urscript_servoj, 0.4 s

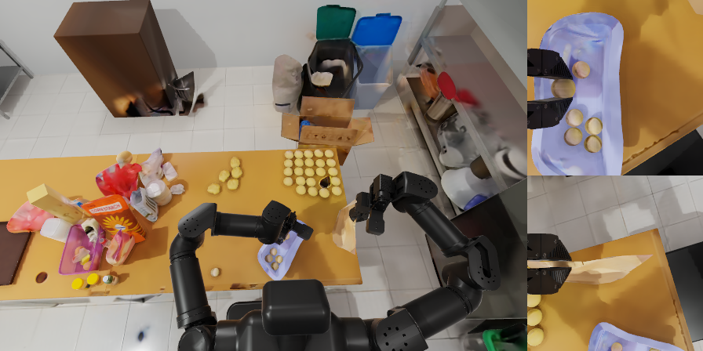R joints -93 -73 84 -102 -9 -42 102, 393 -312 240, 0 0 -100, 27 96 0, 9. L joints 85 162 77 -110 17 57 -67, 367 -21 91, 0 0 -100, -83 56 0, 26. Camera 53 54 1228, 49 0 -87, -4 -100 -2
servoj([-1.6236, -1.2747, 1.4709, -1.7792, -0.1618, -0.7362, 1.7773]) # right
rq_move(234) # right
servoj([1.4896, 2.8199, 1.3376, -1.9275, 0.2961, 1.0010, -1.1708]) # left
rq_move(193) # left

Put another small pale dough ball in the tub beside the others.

rq_move(255) # right
servoj([1.5823, 2.8389, 1.2836, -1.8649, 0.2565, 0.9640, -1.0952]) # left
rq_move(207) # left
